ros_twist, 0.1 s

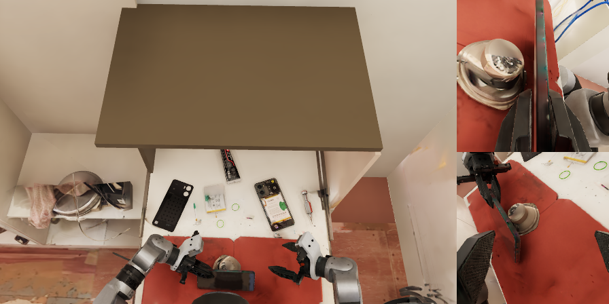R 229 -141 125, 30 83 -48, 75 -51 -41, 82. L 197 38 56, -31 -86 -40, -82 3 57, 9. Camera 19 -3 1126, 46 0 -89, 1 -100 1

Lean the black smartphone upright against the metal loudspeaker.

right_twist: {linear: {x: 0.000, y: 0.000, z: 0.000}, angular: {x: 0.00, y: 0.00, z: 0.00}}
right_gripper: {position: 0.082}
left_twist: {linear: {x: 0.030, y: 0.001, z: 0.004}, angular: {x: 0.00, y: 0.00, z: 0.00}}
left_gripper: {position: 0.000}
